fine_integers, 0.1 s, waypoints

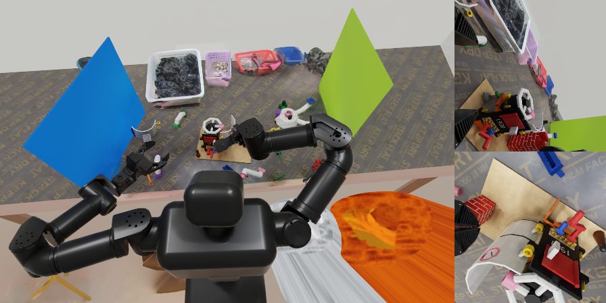R 470 -92 177, 45 5 -89, 79 45 43, 0. L 409 250 204, 78 -58 -23, -62 -75 -24, 77. Camera -167 -34 1178, 49 0 -87, -3 -100 -1
46995,-9216,17739,14268,23416,4088,0,40877,25000,20380,20761,-9847,17789,7698

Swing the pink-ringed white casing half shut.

50090,-9615,14694,16396,21499,5415,0,40881,24984,20368,20788,-9832,17779,7696
